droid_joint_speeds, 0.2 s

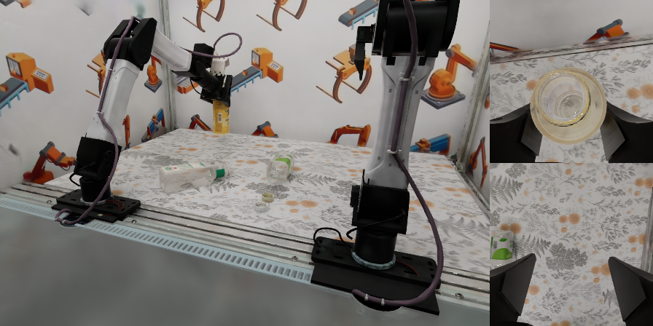R joints 2 85 97 -55 -2 -1, 382 -292 299, 72 5 -69, 7 -100 0, 94. L joints -5 119 95 -1 0 4, 602 258 165, 90 -7 -43, -9 -100 -3, 61. Camera -505 -263 358, 88 34 -34, 36 -93 0

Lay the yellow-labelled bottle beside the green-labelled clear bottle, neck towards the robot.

[-0.01, 0.00, 0.00, 0.00, -0.02, 0.02, 0.03, -0.45, -0.04, 0.57, -0.96, -0.20, 0.78, 0.40]
